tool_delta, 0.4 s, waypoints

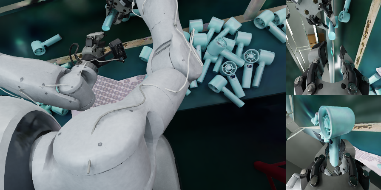R -246 637 472, -72 70 -1, 67 68 -31, 27. L -268 596 353, 8 40 91, 7 91 -41, 29. Camera 800, -18 96 22, 98 18 0

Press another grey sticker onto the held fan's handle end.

R500500500500500500483 L510542470481503503501
